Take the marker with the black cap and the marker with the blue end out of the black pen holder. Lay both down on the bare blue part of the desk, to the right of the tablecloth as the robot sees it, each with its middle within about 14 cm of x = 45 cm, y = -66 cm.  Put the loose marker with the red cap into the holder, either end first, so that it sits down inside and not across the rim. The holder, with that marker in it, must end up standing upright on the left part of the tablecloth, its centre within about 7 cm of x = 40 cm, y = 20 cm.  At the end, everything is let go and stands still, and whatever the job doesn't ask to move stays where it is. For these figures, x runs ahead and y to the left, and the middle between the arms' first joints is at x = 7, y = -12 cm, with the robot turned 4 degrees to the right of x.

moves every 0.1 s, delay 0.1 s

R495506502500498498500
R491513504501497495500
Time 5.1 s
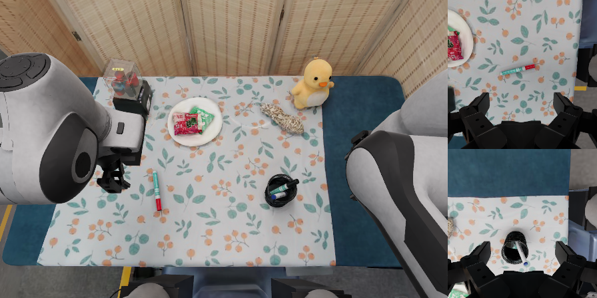C567 R570645292498600497494496400085e567560177 L444644298503600501501501400085e443560179

R482525507501494491500
R476536508501492488500
R473543509500491486500
R473547509500491485500
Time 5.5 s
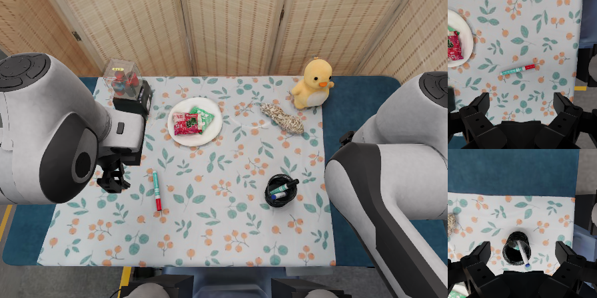C567 R565649294505600500500500400085e566559178 L444644298503600501501501400085e443560179

R473547511500491485500
R473547511500491485500
R480537509500494488500
R481535509500494489500
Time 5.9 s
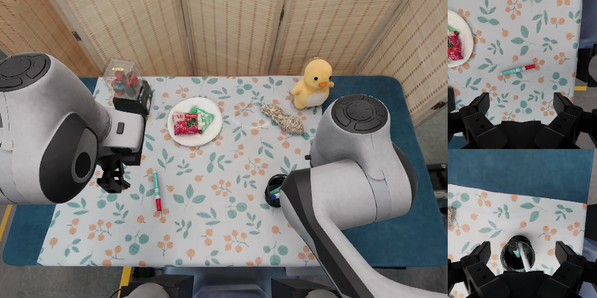C567 R557661297519598503510501401085e564556185 L444644298503600501501501400085e443560179

R483531508500495490500
R484530508500495490500
R485527507500496491500
R487524507500496493500
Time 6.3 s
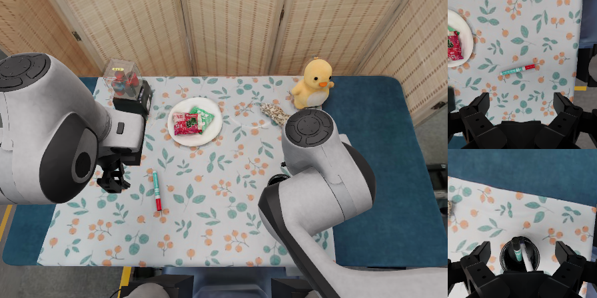C567 R552668299527596505516501401085e562554192 L444644298503600501501501400085e443560179

R491519507500497494500
R493516507500498495500
R495514508500499496500
R494513508500499496500
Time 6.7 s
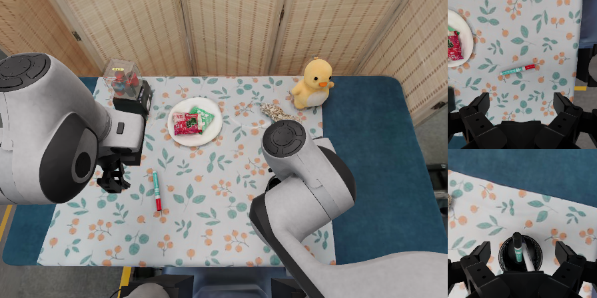C567 R548673299533594507520500402085e560553198 L444644298503600501501501400085e443560179

R494513507500499496500
R494513507500499496500
R494513506500500497500
R496511506
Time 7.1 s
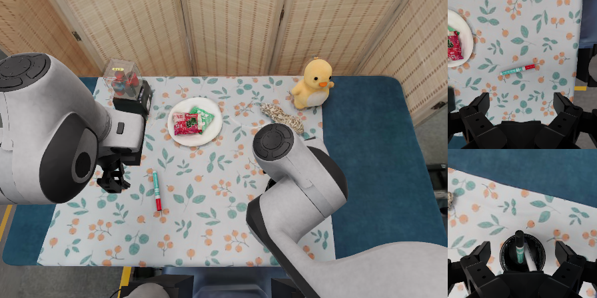C567 R547675300536593509523500403085e559553201 L444644298503600501501501400085e443560179

R497509505
R499507505
R499506505
R499505504
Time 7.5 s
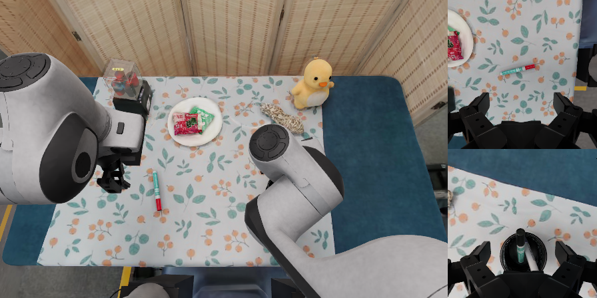C567 R546676301536593509523500403085e559553203 L444644298503600501501501400085e443560179

R499506504
R499506504
R499506504
R499506504
R499506504
R499506503
R499505502
R500503501
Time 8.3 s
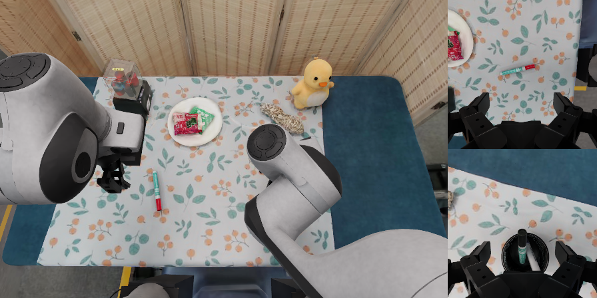C567 R546677301537592509522500403085e558552204 L444644298503600501501501400085e443560179

hold
hold
hold
hold
R502503500500500500460
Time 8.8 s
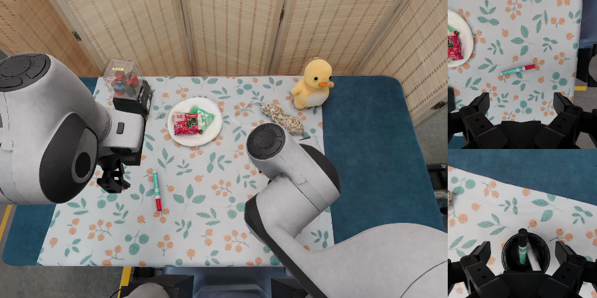C567 R546678302537593508522500402085e558552206 L444644298503600501501501400085e443560179

R504508501500500500460
R507514501500500500460
R508519500499500500470
R508521498499501500486
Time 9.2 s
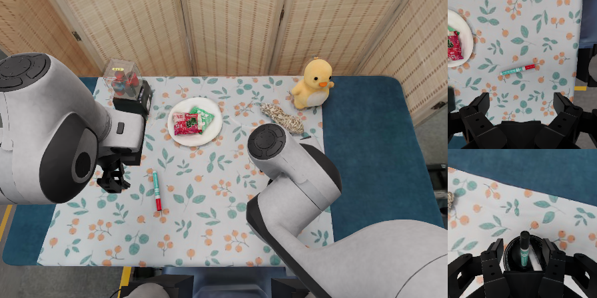C567 R547678303537592509522500402052e558552207 L444644298503600501501501400085e443560179

R506520497499501500495
R505517496
R504512496
R504510496
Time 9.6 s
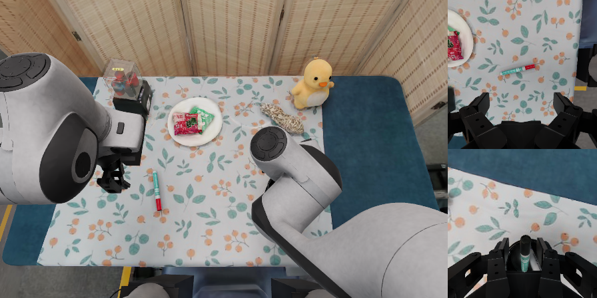C567 R549684303538592508521500402038e558552213 L444644298503600501501501400085e443560179

R505509496
R505510496
R505510496
R504508495
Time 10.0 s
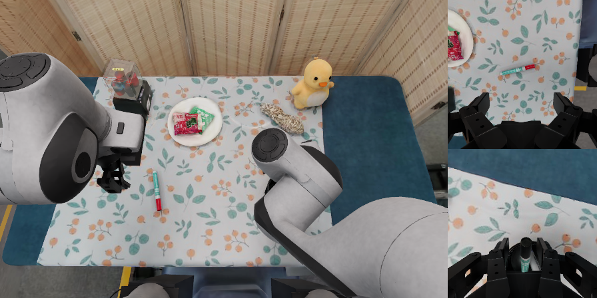C567 R549686304538592508521500402038e559552215 L444644298503600501501501400085e443560179

R503506495
R502504495
R502503496
R502503496
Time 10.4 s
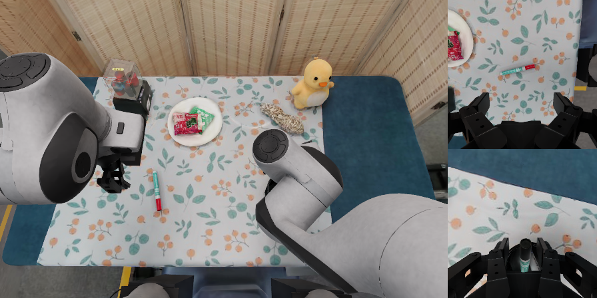C567 R550687303538592508521500402038e559552216 L444644298503600501501501400085e443560179

R502502496
R502502496
R501502497
R501501497
R501501497
R502501497
R502501497
R502501497
R502501497
R502501497
R502501497
R501501498
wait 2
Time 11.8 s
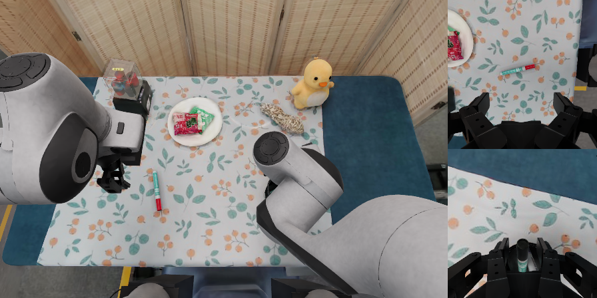C567 R550688302538592508521499402038e559552216 L444644298503600501501501400085e443560179

hold
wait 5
R501498500500500500462
R501498500500500500462
R501498500500500500464
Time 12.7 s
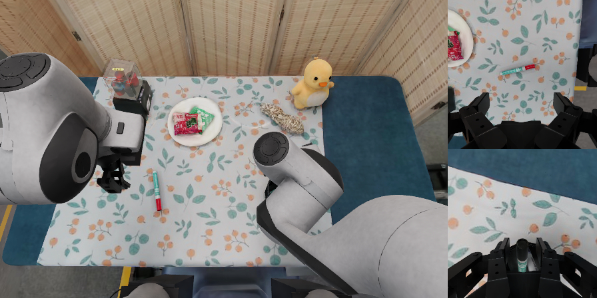C567 R550688302537592508521499402028e559552216 L444644298503600501501501400085e443560179

R501498500500500500479
R501498500500500500484
R501499500500500500484
R501499500500500500484
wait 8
R502491500
R503483500
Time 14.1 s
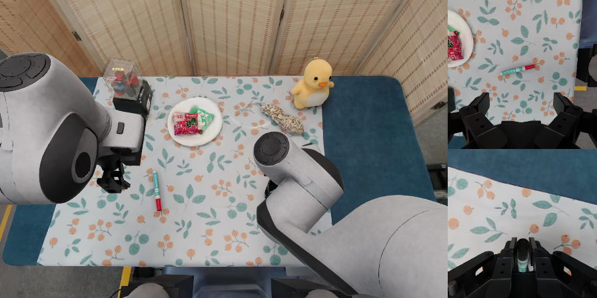C567 R550688302538592508521500402016e559552216 L444644298503600501501501400085e443560179

R507462500
R510444500
R513429500
R513421501
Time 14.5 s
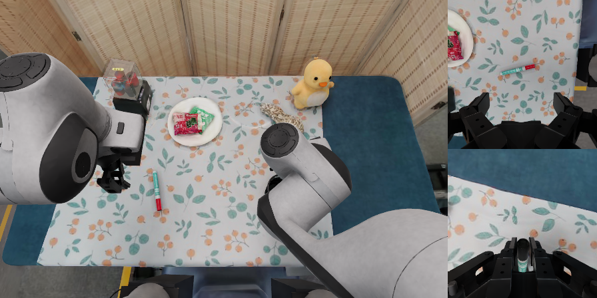C567 R554679304538592507520500402016e559552207 L444644298503600501501501400085e443560179

R520430501499500506490
R527443501498500511490
R534464501496501517490
R538481502495502520490
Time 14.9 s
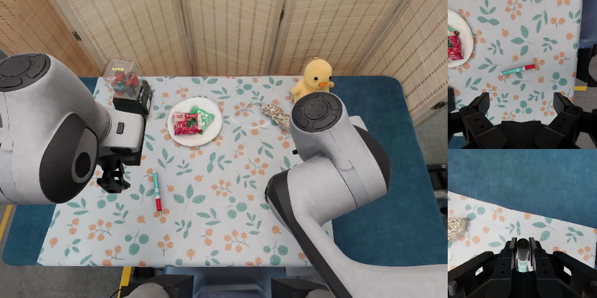C567 R562657305534594509520503402016e561555191 L444644298503600501501501400085e443560179

R533492503494502519490
R533500505494502519490
R533504507494502520490
R529506508494501519490
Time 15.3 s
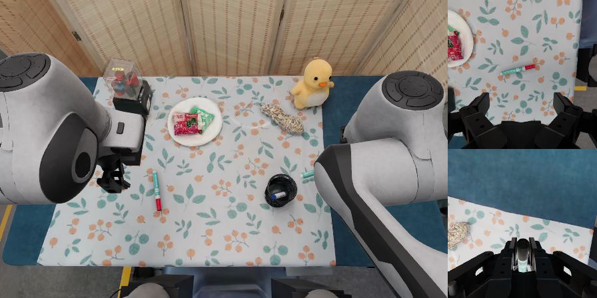C567 R575653306516598507516504401016e565555188 L444644298503600501501501400085e443560179

R530514510494502519490
R531521512494502520490
R528524512494502519490
R531528514494502519490
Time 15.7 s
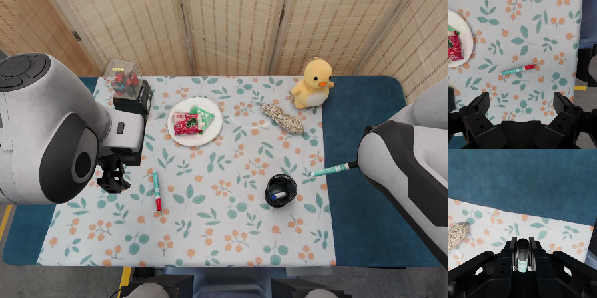C567 R586656306497600504513505401016e569554192 L444644298503600501501501400085e443560179

R533530516494502520490
R531528516494501518490
R534529516494501519490
R535530516494501519490
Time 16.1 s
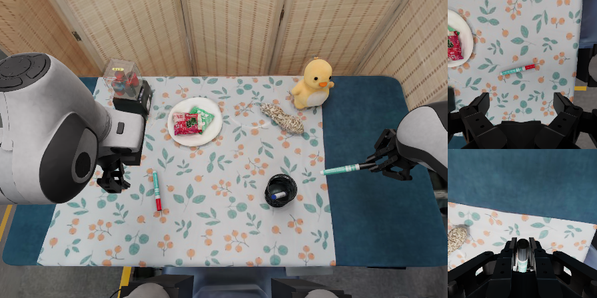C567 R595662307481598503509505401016e573552202 L444644298503600501501501400085e443560179

R533528516494501518490
R536529516495501517490
R537530516495501517490
R536530516495500516490
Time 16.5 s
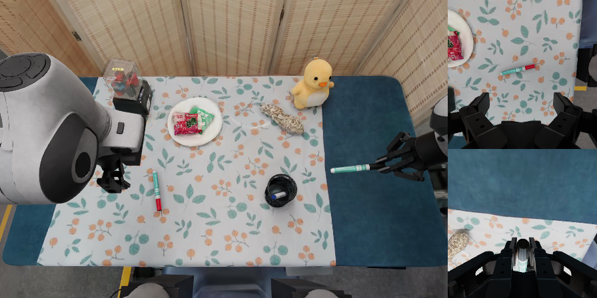C567 R605669309464593501505503400016e577552217 L444644298503600501501501400085e443560179

R538532516496499513490
R540533517496499509490
R540534517497499507490
R529526515497498506490
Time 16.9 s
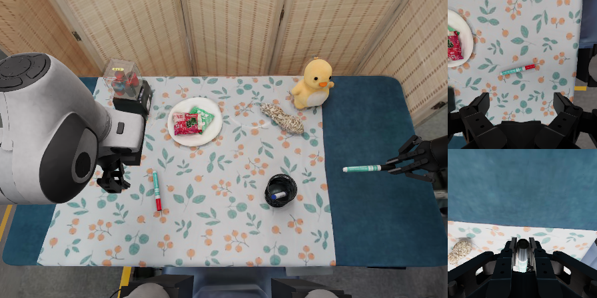C567 R616676311452588500503501400016e581556234 L444644298503600501501501400085e443560179

R529526515498498505490
R531526515499498504490
R535529516500498503490
R529525514499498503490
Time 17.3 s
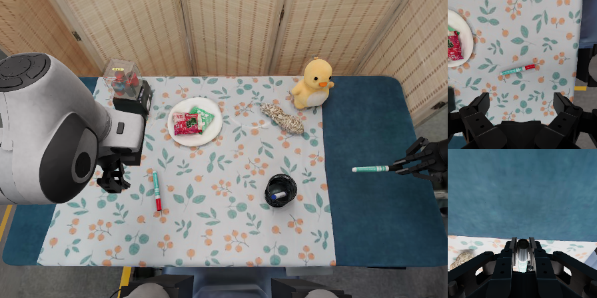C567 R627684313450587498503500400016e586562247 L444644298503600501501501400085e443560179

R530528513499498503490
R532530515499498503490
R536532516500498503490
R528528515500498504490
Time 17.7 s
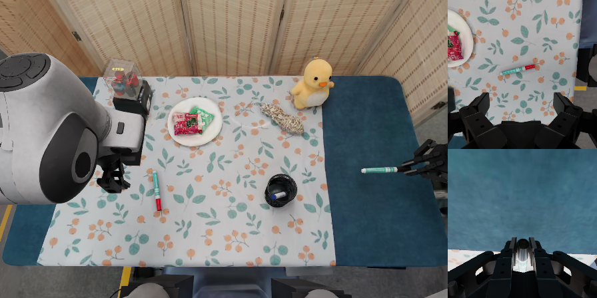C567 R638690314451587498502499400016e591567255 L444644298503600501501501400085e443560179

R527533515500498504490
R524536515500498504490
R522537515500498504490
R514530513500497504490
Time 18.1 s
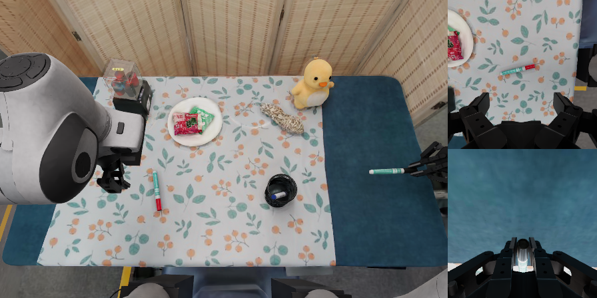C567 R647697316451587498502499400016e596574261 L444644298503600501501501400085e443560179

R508529512500497504490
R502527512500498503490
R499526512501498503490
R498524511501498503490
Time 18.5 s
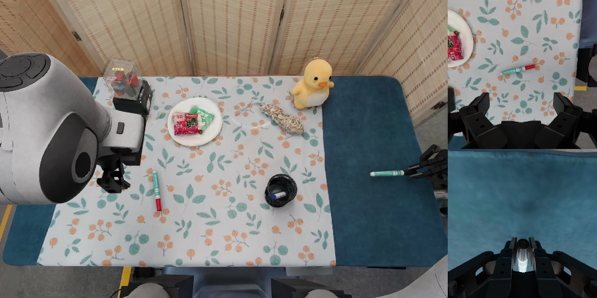C567 R650704316450587497503498400016e600580265 L444644298503600501501501400085e443560179

R500523510501498503490
R501521510
R501520510
R500520510
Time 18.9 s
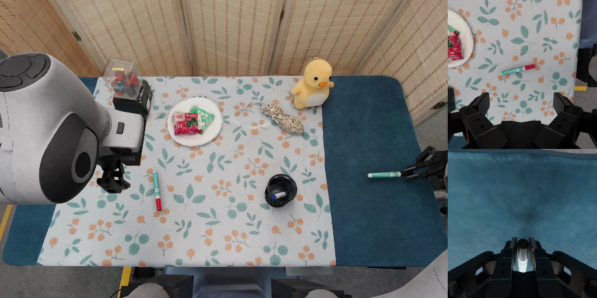C567 R650707316449586496504497400016e601582267 L444644298503600501501501400085e443560179

R500521510
R500521510
R500518510
R500515510
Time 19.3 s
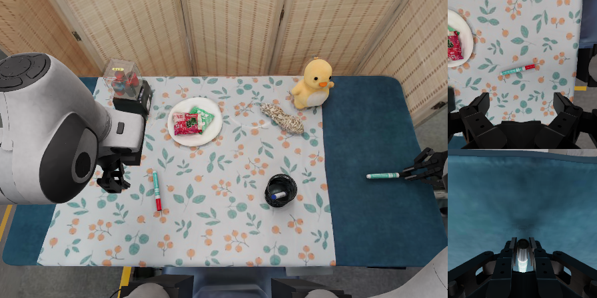C567 R650710316449586496504497400016e602584268 L444644298503600501501501400085e443560179

R500513510
R499512511
R500511508
R500508505
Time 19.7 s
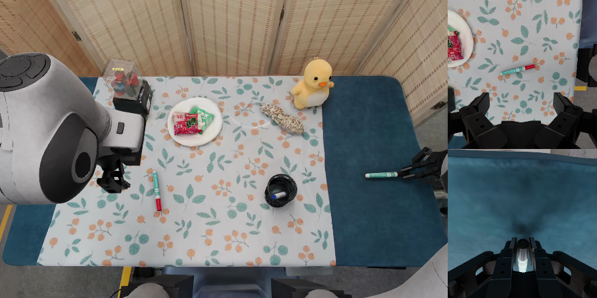C567 R650711318448586496504498400016e602585269 L444644298503600501501501400085e443560179

R500505503
R500503503
R500502503
R499502503
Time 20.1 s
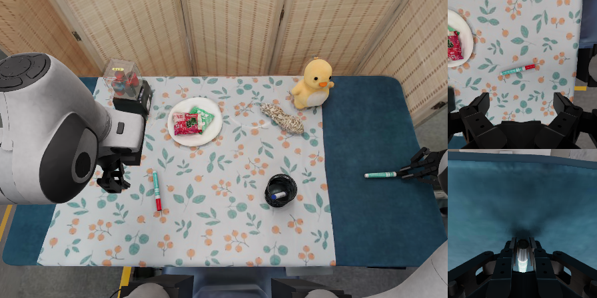C567 R650713319448585496505498400016e603586270 L444644298503600501501501400085e443560179

R499502502
R499502502
R499502502
R499502502
R498502502
R498502502
R499502502
R499502501
R499502501
R499502501
R499502501
R499502501
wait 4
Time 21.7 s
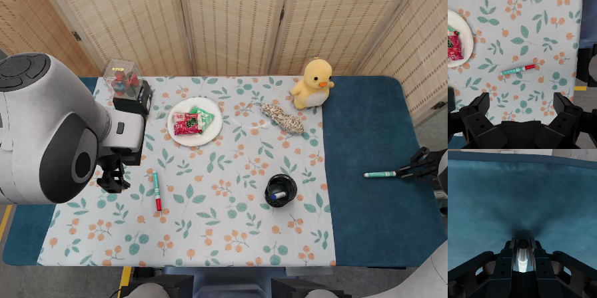C567 R650713319448585497505499400016e603587270 L444644298503600501501501400085e443560179

hold
R500500500500500500540
R500500500500500500540
R500499500500500500540
R500498500500500500540
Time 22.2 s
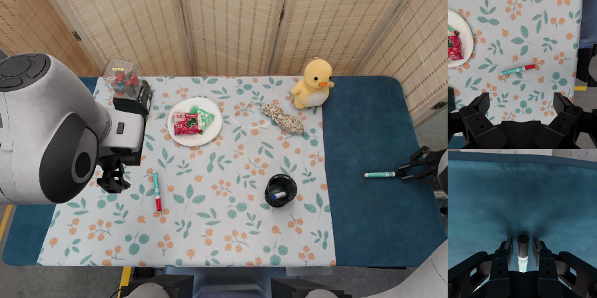C567 R650713319448585497505499400034e603587270 L444644298503600501501501400085e443560179

R500492500500500500530
R499485500500500500518
R495470499500500500506
R490456496
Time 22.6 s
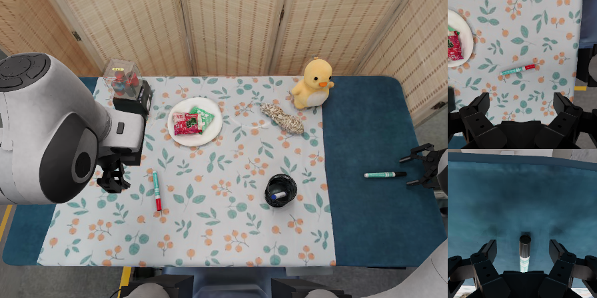C567 R650713320448585497505499400070e603587270 L444644298503600501501501400085e443560179

R478451492500498499500
R466452487499497498500
R458460482498496497500
R450468479497495497500
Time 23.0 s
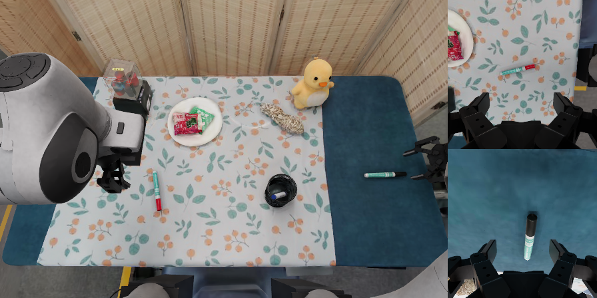C567 R647703322447585498508503400070e600581266 L444644298503600501501501400085e443560179

R447474477497495496500
R447478476497495495500
R459483478497497495500
R459482477498497495500
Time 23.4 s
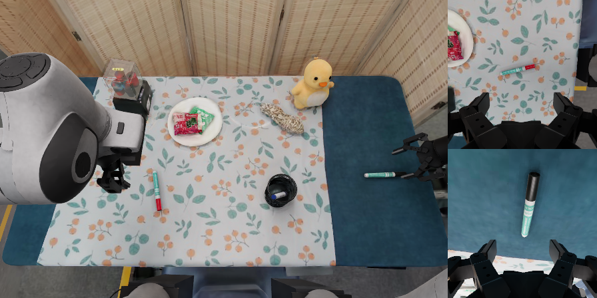C567 R635697320448585495513502401070e593573261 L444644298503600501501501400085e443560179

R458481477498496495500
R454480476498496495500
R461483479499497495500
R458482480499496495500
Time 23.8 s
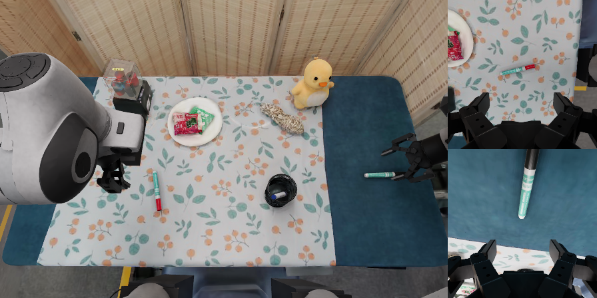C567 R625693317450586492518502402070e588567256 L444644298503600501501501400085e443560179

R456482479499496495500
R451482478499495495500
R460485480499496495500
R458484480500496495500
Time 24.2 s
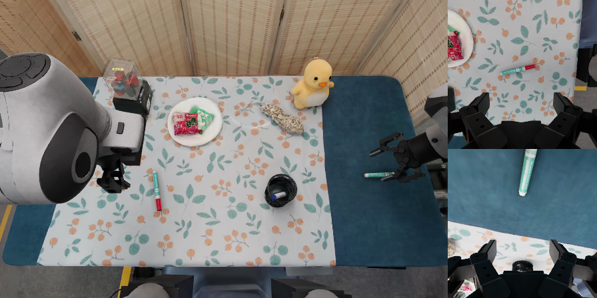C567 R614689315452587490522501403070e583562249 L444644298503600501501501400085e443560179

R457483479500496495500
R453483478500495495500
R461486479500496495500
R460485479500496495500
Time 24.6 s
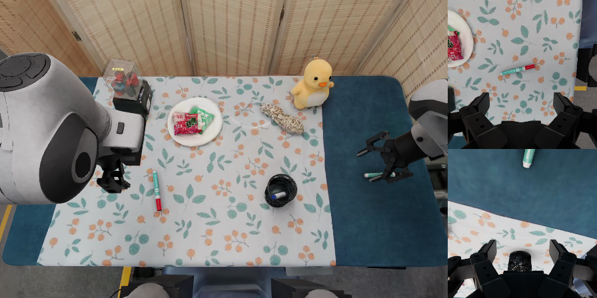C567 R602685313453588488527502404070e579558241 L444644298503600501501501400085e443560179

R459485478500496495500
R455484477500495494500
R463487479500496494500
R461487479500496494500
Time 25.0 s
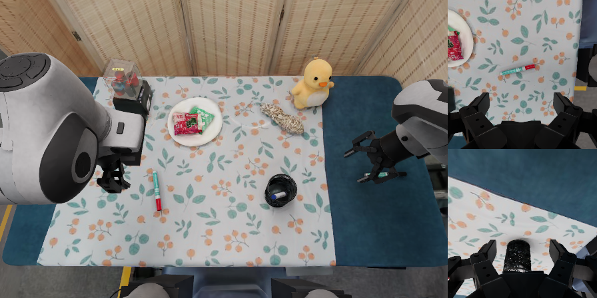C567 R589680311455588486533501406070e576555233 L444644298503600501501501400085e443560179

R460488478501496495500
R456488477501495494500
R465491478501496495500
R463494476501496494500
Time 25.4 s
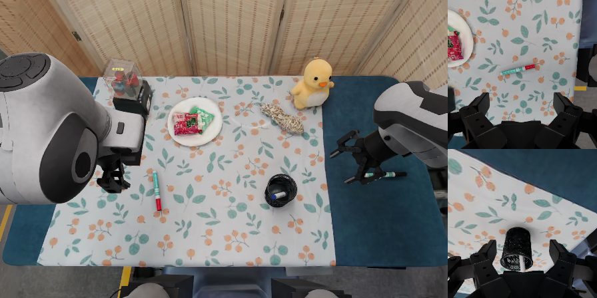C567 R578677309457589484537501407070e574553226 L444644298503600501501501400085e443560179

R462497475501495494500
R457499473501495494500
R467500476501496494500
R465502475501496494500
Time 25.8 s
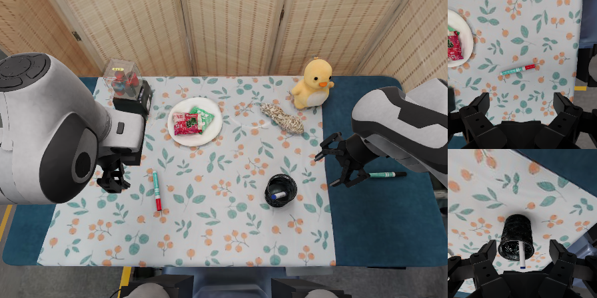C567 R566675306460590482542501409070e572552220 L444644298503600501501501400085e443560179

R464503474501496494500
R459504473502495495500
R467504476502496495500
R468503477502497496500
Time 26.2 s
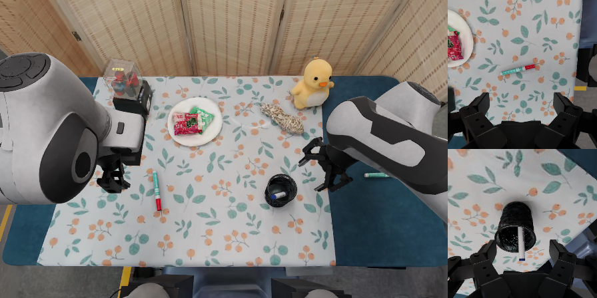C567 R555676302464591480548500412070e570552217 L444644298503600501501501400085e443560179

R471502478502498497500
R472502479502499497500
R474502480502499497500
R478502482502500497500
